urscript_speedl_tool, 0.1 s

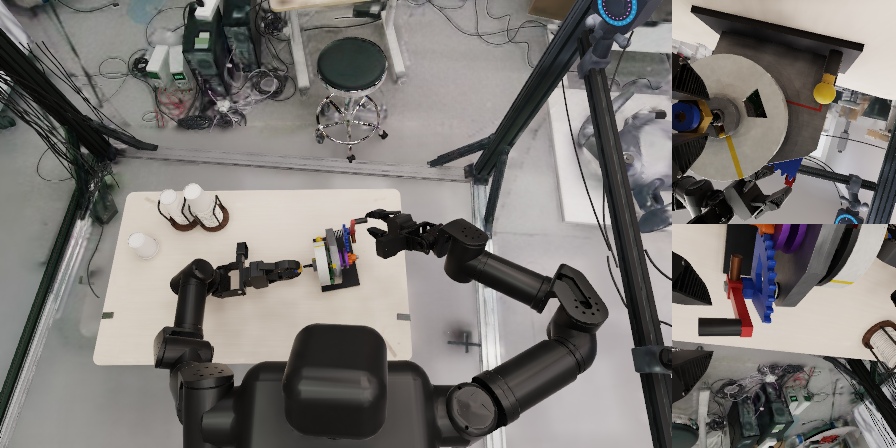R 97 1089 448, -60 66 46, -14 -65 75, 36. L -130 1202 340, 99 -1 17, -6 -97 24, 26. Camera 1288, -1 93 38, 100 1 0

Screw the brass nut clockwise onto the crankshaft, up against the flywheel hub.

speedl(in_tool([0.000, 0.000, 0.000, 0.00, 0.00, 0.00]), a=5) # right
rq_move(157) # right
speedl(in_tool([0.004, 0.024, 0.023, -0.12, 0.01, 0.01]), a=5) # left
rq_move(255) # left
